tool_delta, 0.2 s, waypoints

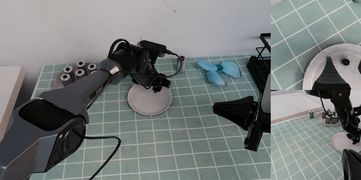R 154 373 281, -82 32 48, 51 1 86, 0. L 29 526 505, 24 87 43, 87 0 -49, 42. Camera 566, -4 74 67, 100 5 0

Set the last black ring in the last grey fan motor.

R500500500 L501508501499501502501
